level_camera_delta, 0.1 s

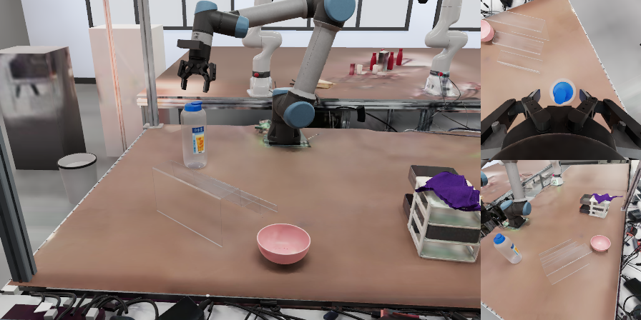R -164 330 1396, -16 94 -30, -88 0 47, 85. Camera 632, 0 40 92, 100 0 0

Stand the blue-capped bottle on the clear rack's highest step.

R496510502500500500499
